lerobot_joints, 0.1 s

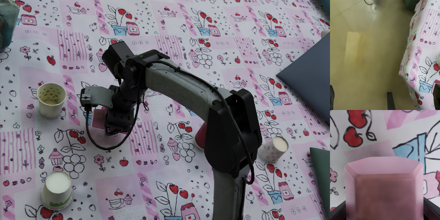R joints 8 123 96 -60 -8 -52, 418 -152 65, 4 15 -99, 87 -50 -4, 65. L joints 14 76 98 -84 6 11, 269 277 322, 46 1 -89, 3 -100 0, 98. Camera 76 199 846, 32 -53 -79, -50 -80 33
{"right_j1.pos": 7.6, "right_j2.pos": 122.8, "right_j3.pos": 96.3, "right_j4.pos": -59.9, "right_j5.pos": -7.9, "right_j6.pos": -52.4, "right_grip.pos": 66, "left_j1.pos": 13.8, "left_j2.pos": 76.0, "left_j3.pos": 97.6, "left_j4.pos": -84.5, "left_j5.pos": 5.8, "left_j6.pos": 10.5, "left_grip.pos": 100}

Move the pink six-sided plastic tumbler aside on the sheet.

{"right_j1.pos": 7.5, "right_j2.pos": 121.7, "right_j3.pos": 98.4, "right_j4.pos": -60.2, "right_j5.pos": -8.1, "right_j6.pos": -51.9, "right_grip.pos": 65, "left_j1.pos": 13.8, "left_j2.pos": 76.0, "left_j3.pos": 97.6, "left_j4.pos": -84.5, "left_j5.pos": 5.8, "left_j6.pos": 10.5, "left_grip.pos": 100}
